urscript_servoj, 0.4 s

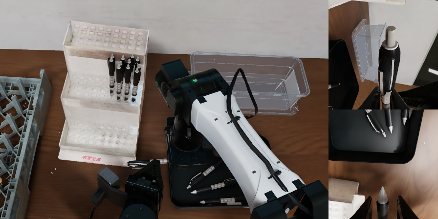R joints 23 109 98 -80 0 108, 331 -119 168, -2 0 -100, -100 -8 2, 23. L joints -59 103 37 55 -37 -103, 318 -67 164, 93 -34 -16, 18 4 98, 9. Camera 2 -7 879, 53 -10 -84, -4 -100 9
servoj([0.3977, 1.9031, 1.7145, -1.3931, -0.0039, 1.8824]) # right
rq_move(194) # right
servoj([-1.0338, 1.7977, 0.6394, 0.9594, -0.6518, -1.8004]) # left
rq_move(230) # left

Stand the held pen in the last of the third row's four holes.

servoj([0.3830, 1.7945, 1.6545, -1.3543, 0.0076, 1.7784]) # right
rq_move(190) # right
servoj([-1.0287, 1.7773, 0.6174, 0.9535, -0.6493, -1.8016]) # left
rq_move(255) # left
